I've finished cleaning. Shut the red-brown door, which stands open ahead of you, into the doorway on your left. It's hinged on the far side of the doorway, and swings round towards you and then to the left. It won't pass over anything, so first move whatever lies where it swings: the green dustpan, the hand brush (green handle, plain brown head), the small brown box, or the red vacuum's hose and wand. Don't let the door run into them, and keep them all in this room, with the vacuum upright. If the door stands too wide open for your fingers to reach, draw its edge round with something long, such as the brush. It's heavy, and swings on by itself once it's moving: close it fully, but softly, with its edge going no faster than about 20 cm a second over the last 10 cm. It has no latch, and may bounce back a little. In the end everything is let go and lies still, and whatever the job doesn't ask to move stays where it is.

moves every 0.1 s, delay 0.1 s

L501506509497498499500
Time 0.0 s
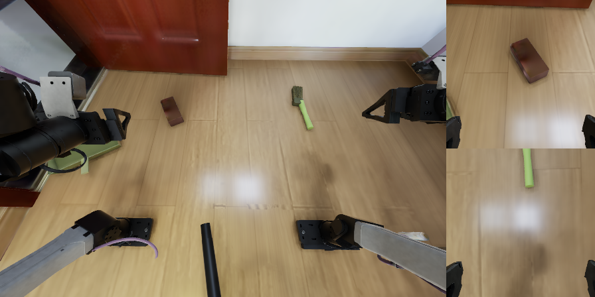C565 R602568306499589546600502498090 L431567306499557582600501500090

L502512518495496499500
L504518528492494498500
L505518535492492496500
L506513539493491494500
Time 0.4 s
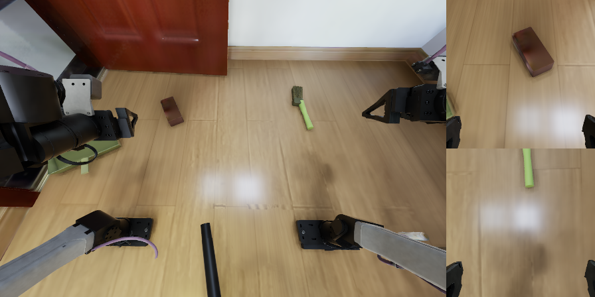C565 R602568306499589546600502498090 L432575311495565576600503503090

L506507539496490493500
L506506540496490493500
L506510540495490494500
L505512539494490494500
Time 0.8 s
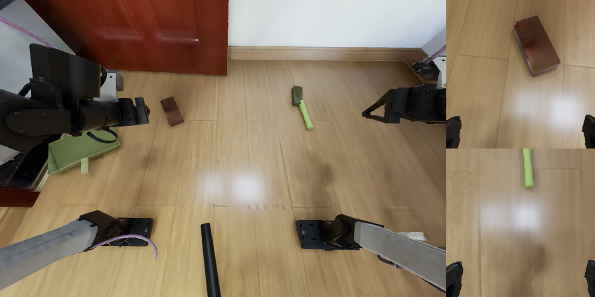C565 R602568306499589546600502498090 L434583325490574566599501513090

L506514539493490494500
L505514538492490494500
L505516536491490495500
L504519534490490495500
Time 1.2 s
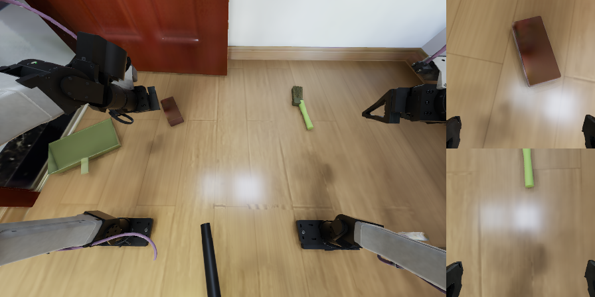C565 R602568306499589546600502498090 L435588337488580559598499521090

L503522531489490496500
L503523530488489496500
L502523530487489496500
L502523527488490497500
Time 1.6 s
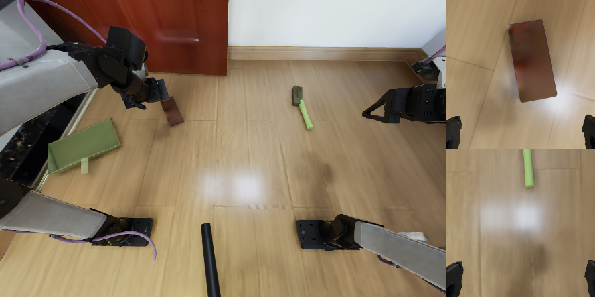C565 R602568306499589546600502498090 L438595349486585550596498530090

L500521521488491497500
L499519513489492498500
L499512505491494499500
L498511502492495499500
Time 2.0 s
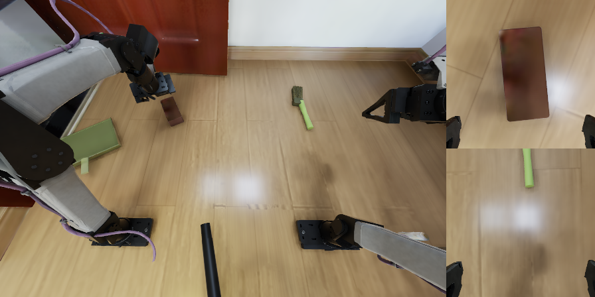C565 R602568306499589546600502498090 L439601360485590541593498537090

L498510502492496499500
L498511505493496499500
L498512504493496500500
L497512501493496500500
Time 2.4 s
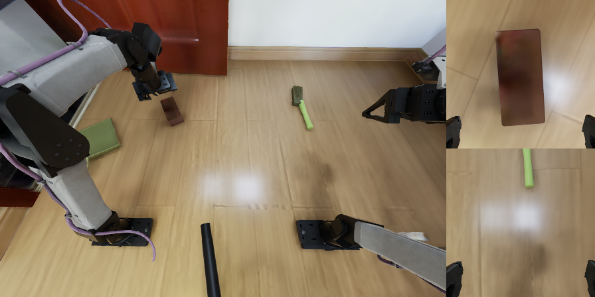C565 R602568306499589546600502498090 L439602362486591538592498539090

L498511501493496500500
L498510501494496500500
L497510501494496500500
L497509498494497500500
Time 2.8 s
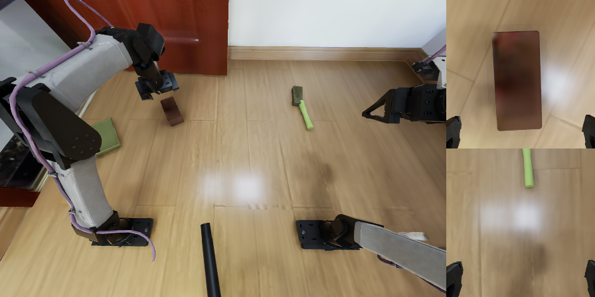C565 R602568306499589546600502498090 L440604365485592535591499541090

L496508497495497500500
L496506495495498501500
L496506495496498501500
L496505496496498501500
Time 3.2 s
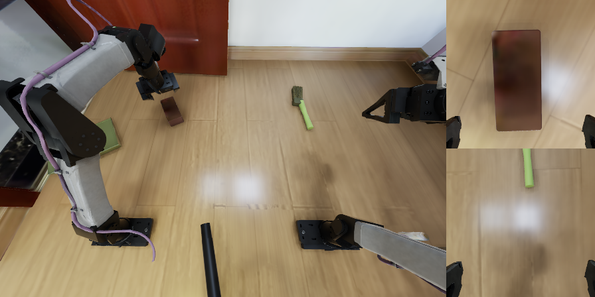C565 R602568306499589546600502498090 L440605365485593533591499542090

L496506496497498501500
L497505497497499501500
L497504498
L498502499
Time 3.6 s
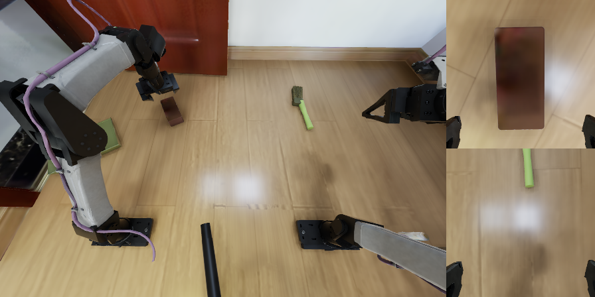C565 R602568306499589546600502498090 L439606364485594531590501543090

hold
hold
L500498501
hold
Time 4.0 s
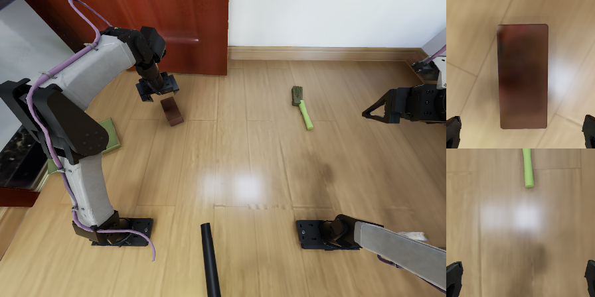C565 R602568306499589546600502498090 L439606364484594530590501543090

hold
L500508503
L499517505
L498529507
L497539507
L497542509
L498543511501500500500
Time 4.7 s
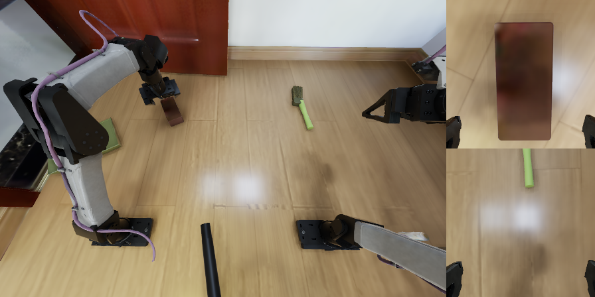C565 R602568306499589546600502498090 L438614365484594529590502544090

L499539511
L500534510
L500529508
L500519506
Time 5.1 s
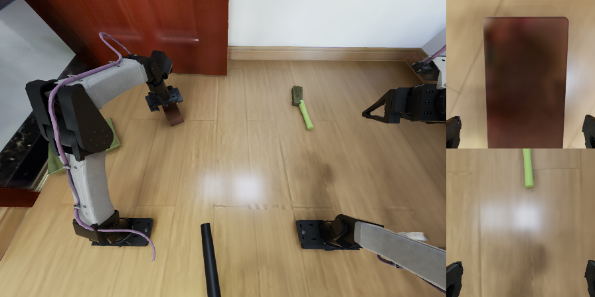C565 R602568306499589546600502498090 L437626367484594529589502545090

L500517504
L500516503
L499518502
L499519500
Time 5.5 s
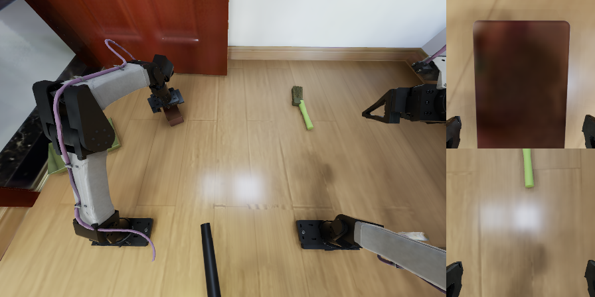C565 R602568306499589546600502498090 L438628369484594530589501545090

L499519500
L499518499
L499517500
L499515499
